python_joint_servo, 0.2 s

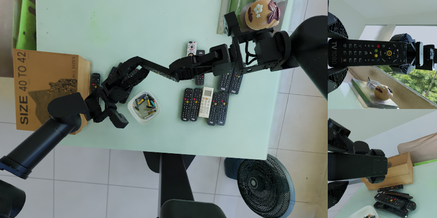R joints -68 -24 87 -52 -158 72 -6, 382 80 296, -30 90 -30, -23 -38 -90, 51. L joints -9 63 -54 -88 -29 -30 44, 402 191 244, 72 -69 10, -24 -38 -90, 51. Camera 330 112 788, -13 -2 -99, 10 -100 0
right.servo_j([-1.179, -0.411, 1.523, -0.903, -2.762, 1.264, -0.097])
right.gripper.move(0.051)
left.servo_j([-0.154, 1.091, -0.934, -1.535, -0.512, -0.523, 0.760])
left.gripper.move(0.051)

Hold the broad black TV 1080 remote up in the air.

right.servo_j([-1.181, -0.411, 1.524, -0.904, -2.763, 1.261, -0.097])
right.gripper.move(0.010)
left.gripper.move(0.070)
